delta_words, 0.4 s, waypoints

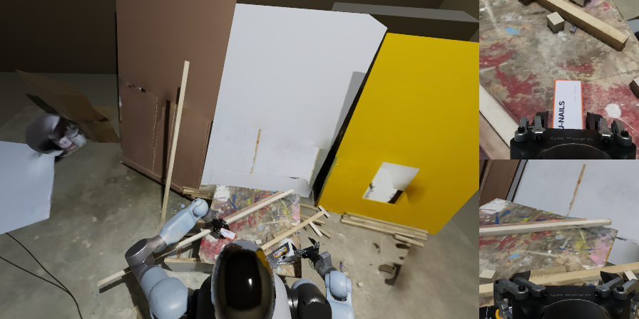R 334 1089 368, -24 57 79, 95 -1 30, 103. L -82 1233 455, 49 85 -20, -38 0 -93, 58. Camera 1250, 0 75 67, 100 0 0

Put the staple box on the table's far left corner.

L left 1 tipaway 0 close 4
